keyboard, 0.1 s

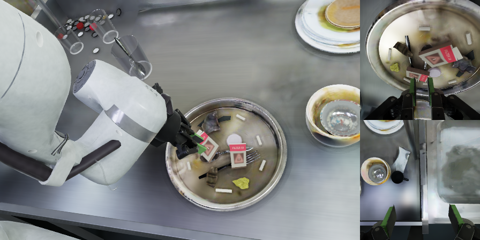R 417 337 260, 8 90 43, 98 0 -18, 88. L -141 637 384, 37 93 6, -18 1 98, 22. Camera 721, -23 78 58, 96 28 0

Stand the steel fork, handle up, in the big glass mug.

L> d3 f8 s3 q1 l1 x1
